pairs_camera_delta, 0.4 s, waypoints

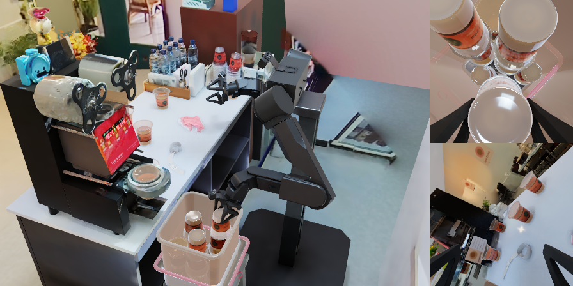R -30 -236 1946, -97 20 -13, -3 42 91, 99. L 20 293 1632, -47 82 32, -39 -52 76, 61. Camera 1118, 0 -83 -56

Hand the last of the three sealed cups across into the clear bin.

R: position x=+0 y=+0 z=+0 rotation rx=+0.1 ry=+0.1 rz=+0.0 grip=+1 | L: position x=-1 y=+3 z=+3 rotation rx=+0.6 ry=-0.1 rz=-0.3 grip=-41
